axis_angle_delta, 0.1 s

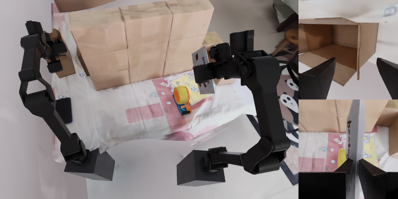R 298 -227 350, 61 22 -76, 35 -94 1, 4. L 460 518 197, 51 25 -82, -73 -37 -57, 58. Camera -140 -7 845, 50 1 -87, 6 -100 2

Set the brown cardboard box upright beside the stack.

right position: 0.0 0.0 0.0; gripper: 0.0
left position: 0.9 0.4 -3.1; rotation: -0.46 0.89 -0.01 7.4; gripper: 5.3
